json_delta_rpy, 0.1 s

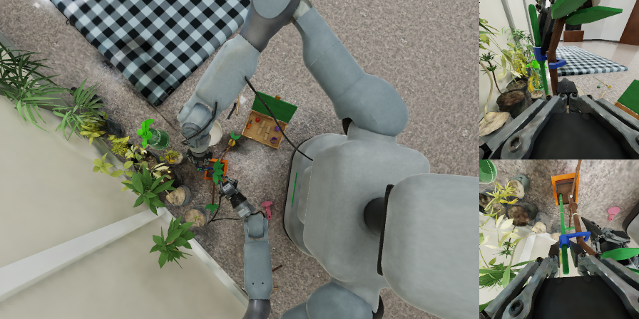R 450 -36 358, 3 49 -87, -100 4 -1, 20. L 403 -47 305, 70 -70 -17, -71 -71 0, 0. Camera 286 -44 1251, 2 -6 -100, -99 -15 -1

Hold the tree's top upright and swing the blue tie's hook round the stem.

{"right": {"position": {"x": -0.7, "y": -0.2, "z": -0.9}, "grip": 0.32}}
